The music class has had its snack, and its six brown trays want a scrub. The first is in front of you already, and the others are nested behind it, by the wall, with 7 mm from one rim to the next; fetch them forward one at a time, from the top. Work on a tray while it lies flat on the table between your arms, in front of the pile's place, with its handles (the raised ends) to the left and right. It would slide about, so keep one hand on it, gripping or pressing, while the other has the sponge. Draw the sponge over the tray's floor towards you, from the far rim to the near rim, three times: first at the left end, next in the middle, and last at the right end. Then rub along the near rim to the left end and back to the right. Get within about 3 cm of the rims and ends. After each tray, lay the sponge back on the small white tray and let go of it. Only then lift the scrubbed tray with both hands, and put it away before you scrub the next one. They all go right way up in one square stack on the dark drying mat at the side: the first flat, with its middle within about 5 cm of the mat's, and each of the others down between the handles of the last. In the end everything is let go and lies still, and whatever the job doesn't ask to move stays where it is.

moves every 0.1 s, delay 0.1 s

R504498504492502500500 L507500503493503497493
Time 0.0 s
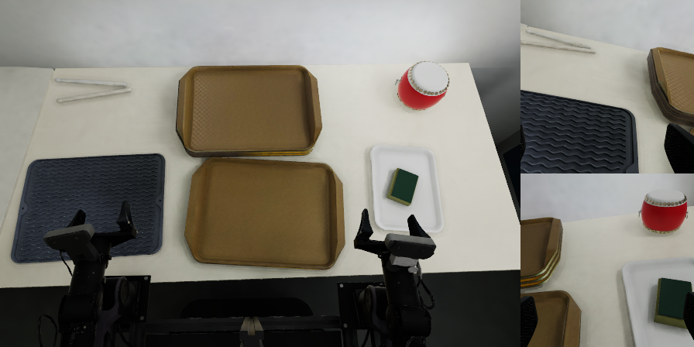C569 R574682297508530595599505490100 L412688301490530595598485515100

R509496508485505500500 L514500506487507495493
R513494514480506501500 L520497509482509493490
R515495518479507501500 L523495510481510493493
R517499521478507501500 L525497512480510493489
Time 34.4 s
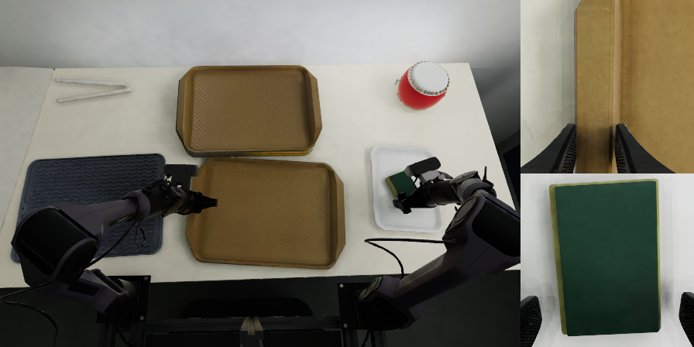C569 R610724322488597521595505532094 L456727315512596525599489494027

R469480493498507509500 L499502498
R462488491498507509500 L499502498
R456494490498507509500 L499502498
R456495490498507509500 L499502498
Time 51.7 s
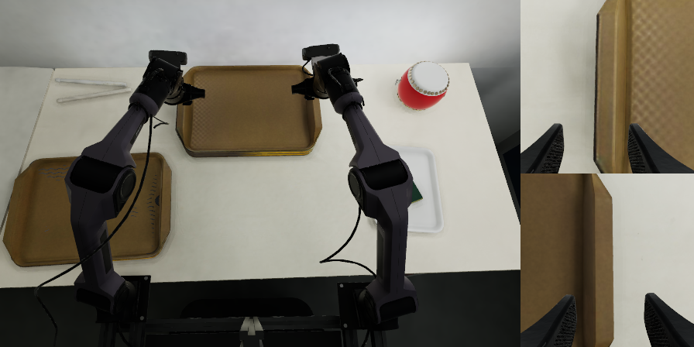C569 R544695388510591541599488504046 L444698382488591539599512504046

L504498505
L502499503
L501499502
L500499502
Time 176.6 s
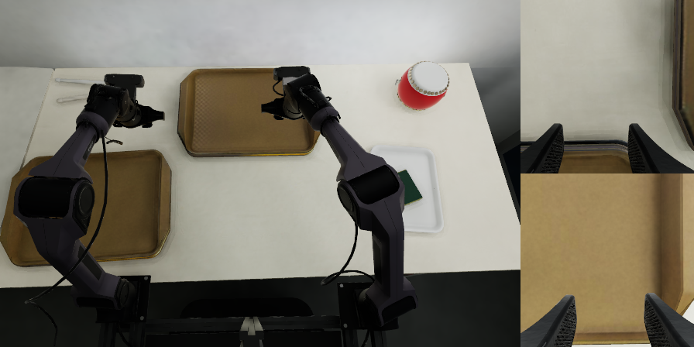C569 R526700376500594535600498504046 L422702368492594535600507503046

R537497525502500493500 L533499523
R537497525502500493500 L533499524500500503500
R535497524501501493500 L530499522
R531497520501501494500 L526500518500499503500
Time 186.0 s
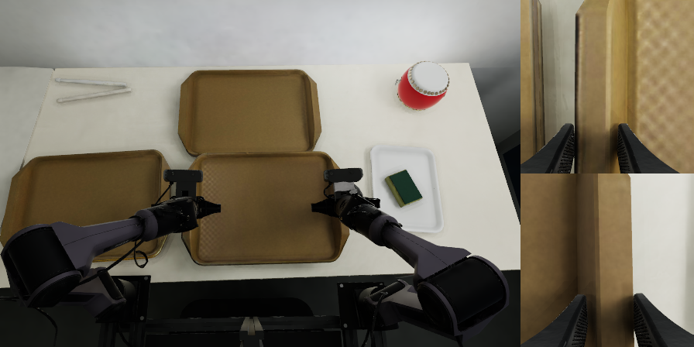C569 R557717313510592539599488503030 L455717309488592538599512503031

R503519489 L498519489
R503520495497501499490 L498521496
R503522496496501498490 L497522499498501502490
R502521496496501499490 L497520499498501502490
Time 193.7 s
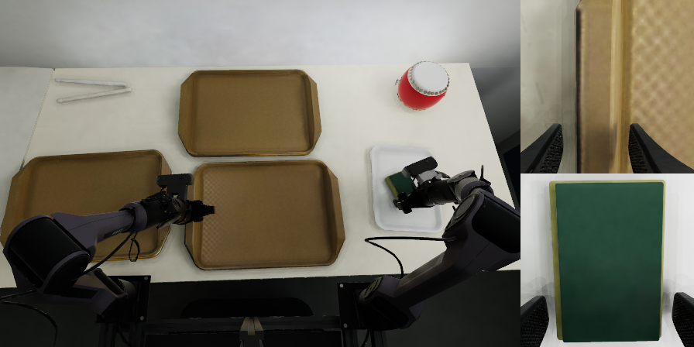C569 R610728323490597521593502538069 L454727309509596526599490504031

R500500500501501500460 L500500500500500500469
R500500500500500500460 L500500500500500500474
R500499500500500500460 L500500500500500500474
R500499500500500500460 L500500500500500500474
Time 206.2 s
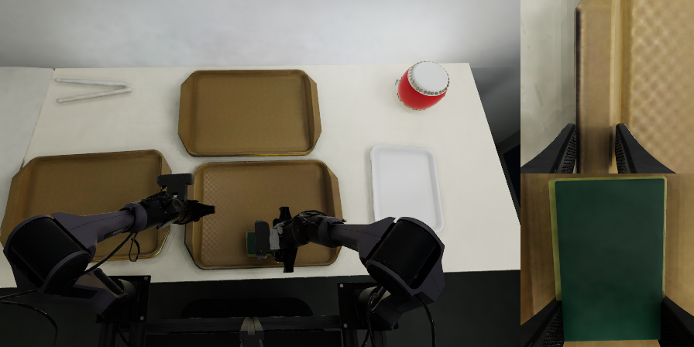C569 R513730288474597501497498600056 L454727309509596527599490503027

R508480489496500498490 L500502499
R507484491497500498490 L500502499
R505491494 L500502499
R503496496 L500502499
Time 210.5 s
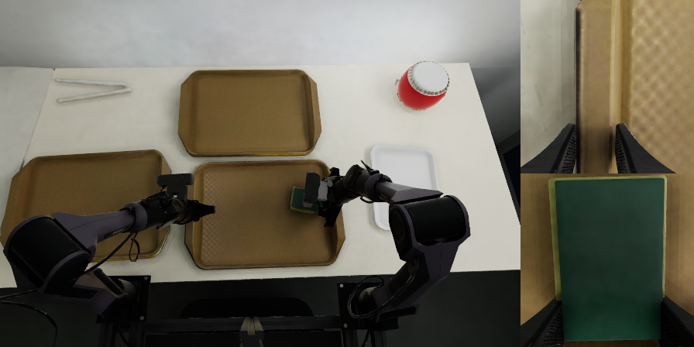C569 R545730315476597506518498598056 L454727309509596527599490503027

R504506453497499499490 L500502499
R504506451497500499490 L499502499
R504506455 L499502499
R504506454 L500502499
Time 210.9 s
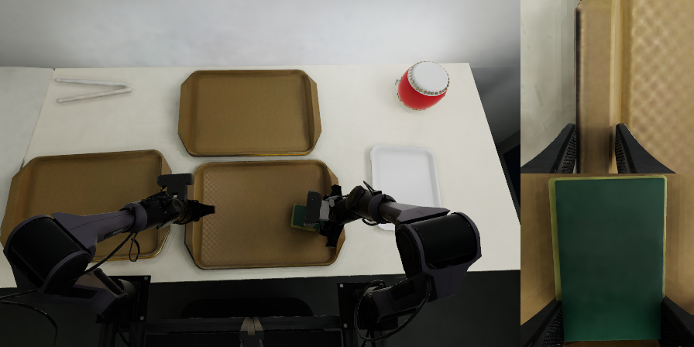C569 R545730302476597506518498598056 L454727309509596527599490503027

R505506451497500500490 L500502499
R505505454497499500490 L500502499
R489505468497498500490 L500502499
R473505481497497499490 L500502499
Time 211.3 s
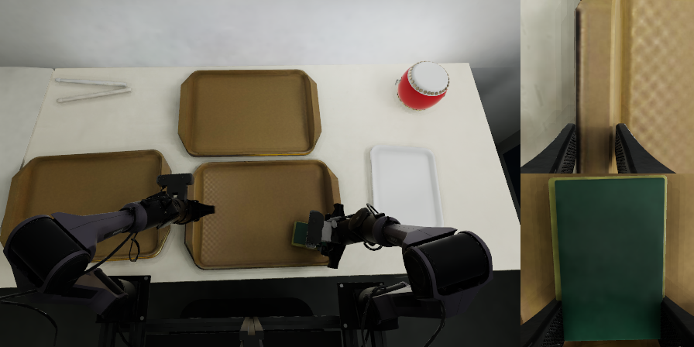C569 R544731290476597506516498599056 L454727309509596527599490503027

R466505487497497499490 L500502499
R461504490496498500490 L499502499
R460504492496498499490 L499502499
R461505493497498499490 L500502499
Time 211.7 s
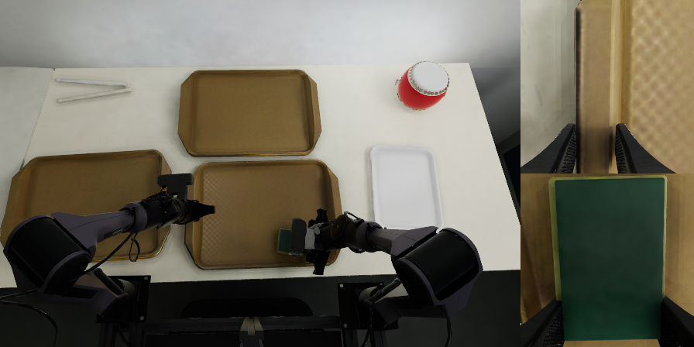C569 R531731288475597504511499599056 L454727309509596527599490503027

R461505494498497498490 L500502499
R460504495499497498490 L500502499
R461504496499497498490 L500502499
R461504496499497499490 L500502499
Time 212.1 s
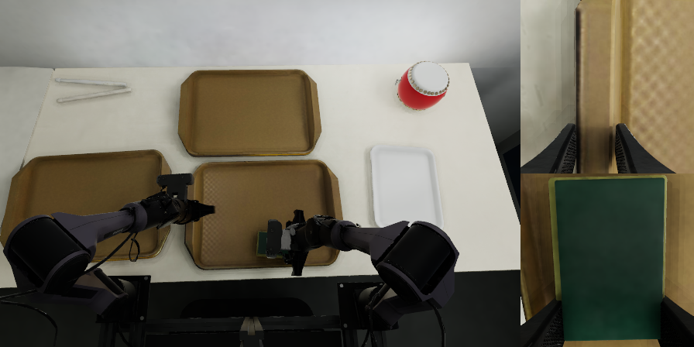C569 R517731287475597502507500600056 L454727309509596527599490503027

R460504496499497499490 L500502499
R461504496499497499490 L499502499
R460504496499497498490 L500502499
R460504496499497498490 L500502499
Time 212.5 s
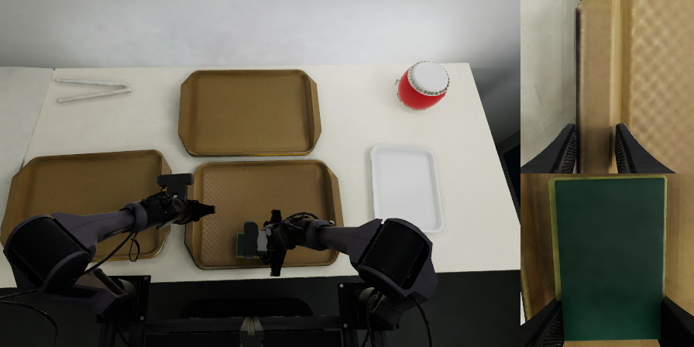C569 R503730287474597501503500600056 L454727309509596527599490503027

R461504496499497499490 L500502499
R461504496499497499490 L500502499
R459504497499496499490 L500502499
R460505497500496499490 L500502499
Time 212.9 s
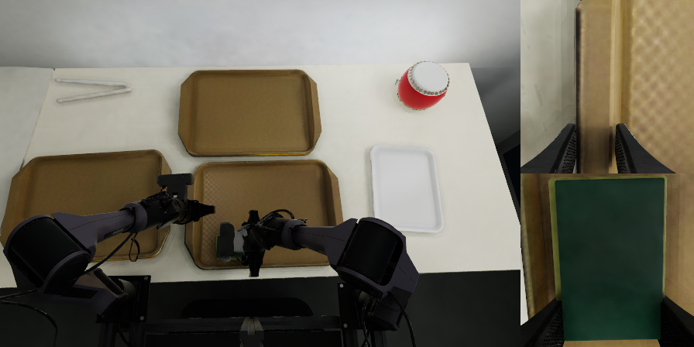C569 R489730286475597499498501600056 L454727309509596527599490503027

R475506497 L499502499
R490506498 L499502499
R513506500499502498490 L500502499
R530505502499503498490 L500502499
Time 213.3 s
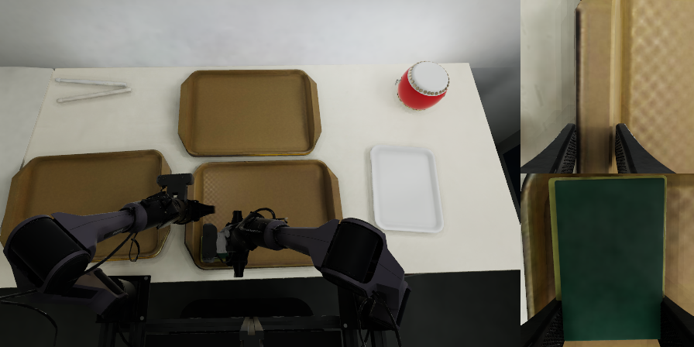C569 R483730285475597498496501600056 L454727309509596527599490503027

R541505502499504498490 L500502499
R547505503499504499490 L500502499
R548506503499505499490 L500502499
R548506503499505499490 L500502499
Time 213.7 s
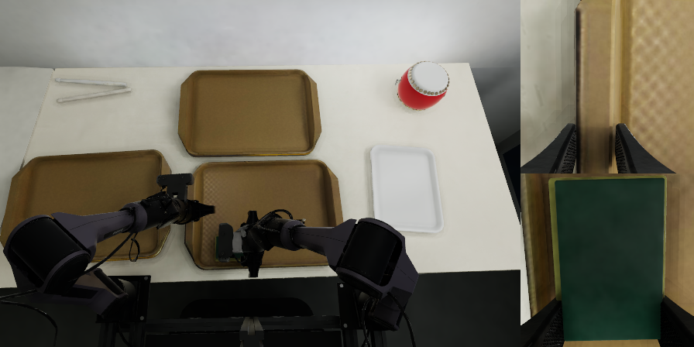C569 R496730286475597499500501600056 L454727309509596527599490503027

R548507503500505499490 L500502499
R549507503500505498490 L500502499
R548507502499505498490 L499502499
R549506502499504498490 L499502499
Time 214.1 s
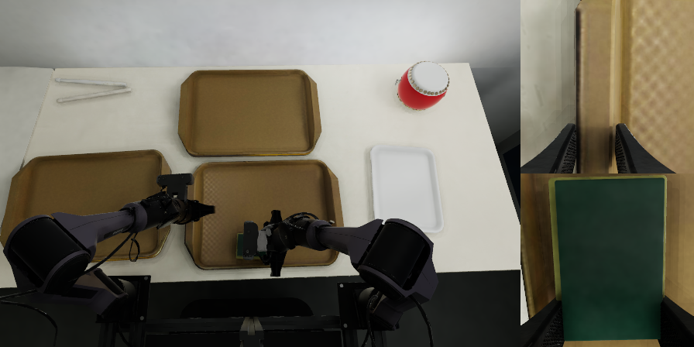C569 R510730287475597500505501600056 L454727309509596527599490503027

R549506501499504498490 L500502499
R548506501499504498490 L500502499
R548506501499505499490 L500502499
R549506501500505499490 L500502499
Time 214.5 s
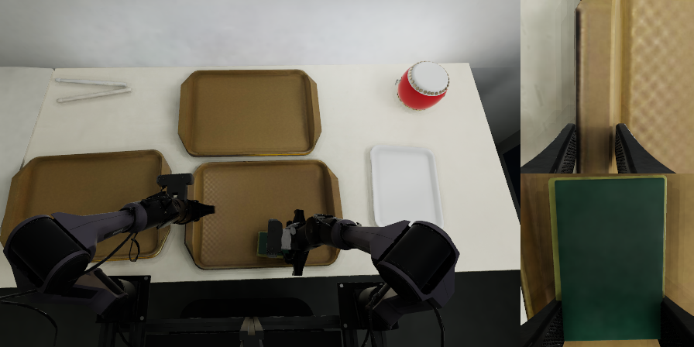C569 R524730287475597501509501600056 L454727309509596527599490503027

R548506500500505498490 L500502499
R548505500500504498490 L500502499
R546505499499504498490 L499502499
R540505498499503498490 L500502499
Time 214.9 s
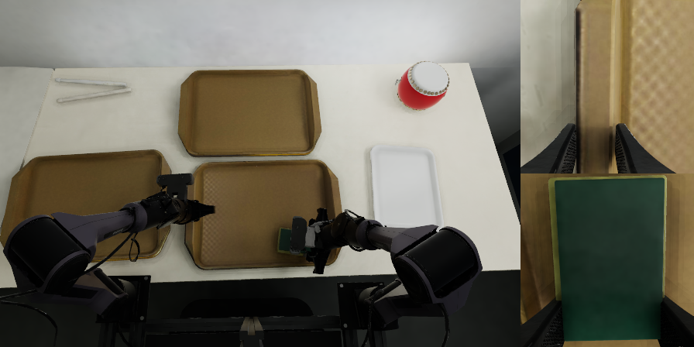C569 R538731289475597504514500599056 L454727309509596527599490503027

R533504497499502498490 L500502499
R523504496 L500502499
R514501495 L500502499
R508499494 L500502499
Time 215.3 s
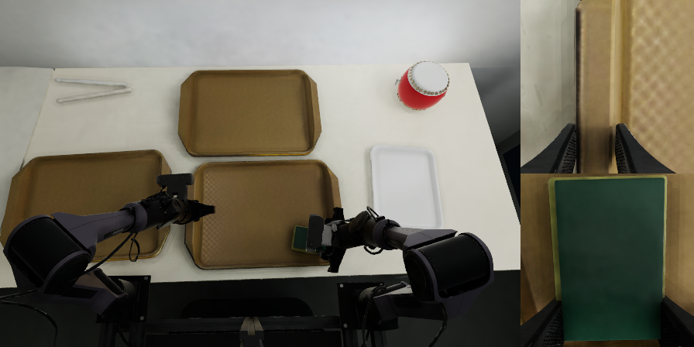C569 R545731290475597505517500599056 L454727309509596527599490503027

R504488495 L500502499
R500478498 L499502499
R499482499 L499502499
R500491500 L500502499
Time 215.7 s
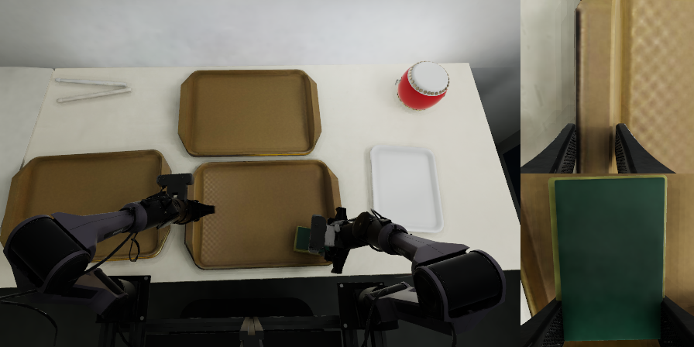C569 R546726289476597504516500599056 L454727309509596527599490503027

R500498500 L500502499
L500502499
L500502499
L500502499
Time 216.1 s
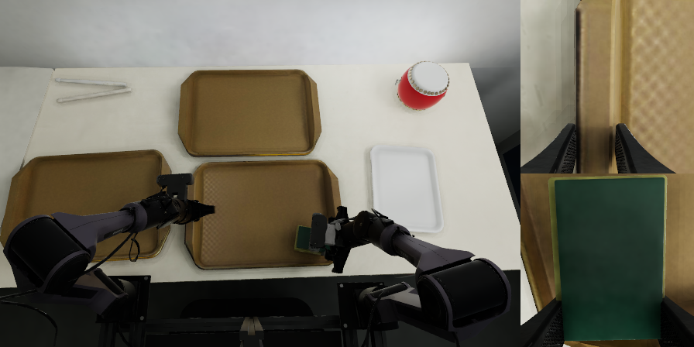C569 R546725289477597503517501599056 L454727309509596527599490503027

L499502499
L499502499
L500502499
L500502499
L500502499
L500502499
L500502499
R506488502500507500490 L500502499
R511475505499514500490 L499502499
R523478511499518500490 L500502499
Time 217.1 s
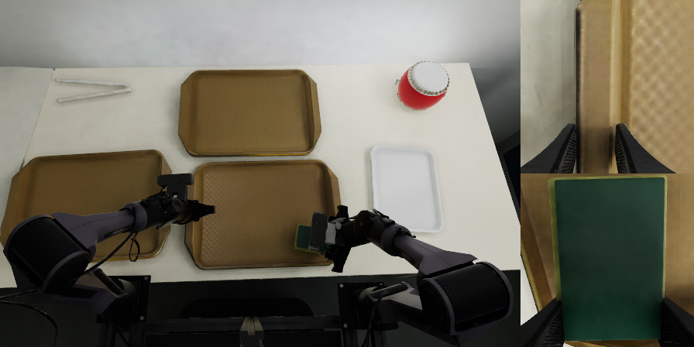C569 R547722290476597504522501598056 L454727309509596527599490503027

R532487516499519500490 L500502499
R538495519500518500490 L500502499
R538497521501516500490 L500502499
R539499521501515500490 L500502499
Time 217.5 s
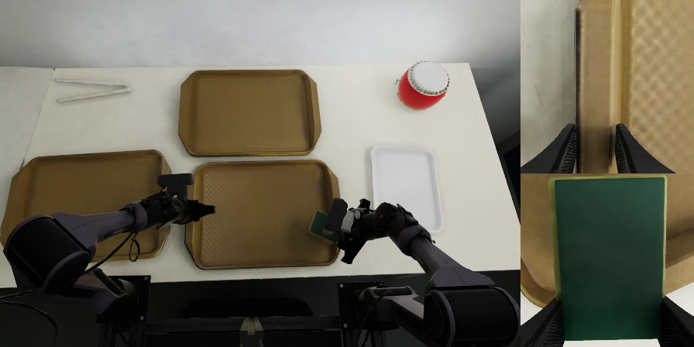C569 R558718296478597509544501590056 L454727309509596527599490503027

R539501519500515500490 L499502499
R539501519500515500490 L499502499
R539502519499515500490 L500502499
R539503520499515500490 L500502499
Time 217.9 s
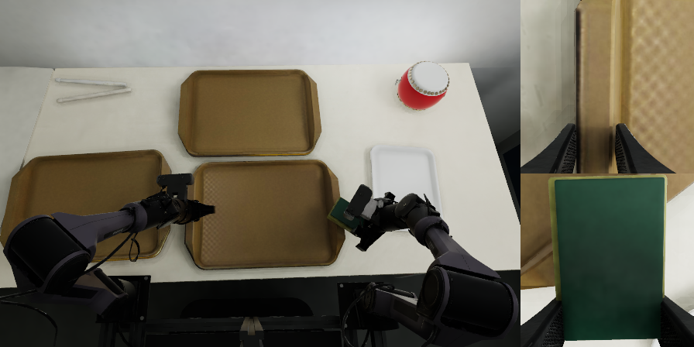C569 R571718302480597514560501580056 L454727309509596527599490503027

R539503519500515500490 L500502499
R539504519500516500490 L500502499
R539505519500516500490 L500502499
R539505520500516500490 L500502499
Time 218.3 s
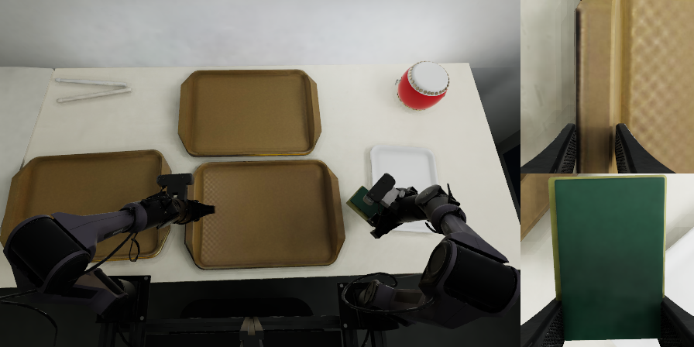C569 R584719309483597517573501569056 L454727309509596527599490503027

R540505520500517500490 L499502499
R541505520500517500490 L499502499
R541506520500518500490 L500502499
R538506519500517500490 L500502499
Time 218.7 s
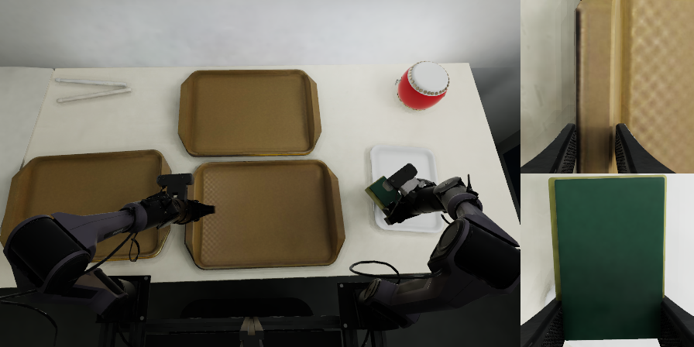C569 R598720316486597520584501554056 L454727309509596527599490503027

R534505516500515500490 L500502499
R528504513500513500490 L500502499
R522508509500510500490 L500502499
R516512505500507500490 L500502499
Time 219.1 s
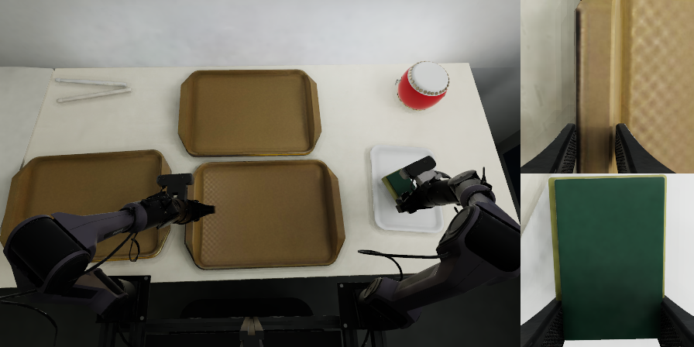C569 R607721321489597522591501541056 L454727309509596527599490503027

R512513504500505499490 L499502499
R511511504500504499490 L499502499
R511508505501504499490 L500502499
R509508504501503499490 L500502499
